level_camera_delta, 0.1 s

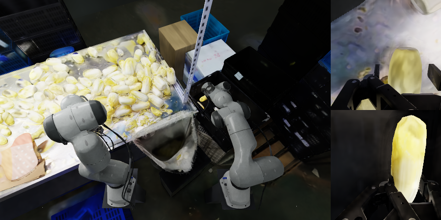R 364 1407 950, -23 91 34, -49 -41 77, 39. L -540 1204 502, 0 100 -1, -100 0 6, 75. Camera 1228, -2 87 50, 100 3 0

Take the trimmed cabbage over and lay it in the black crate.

R500507501500500500461 L500503501500500500499
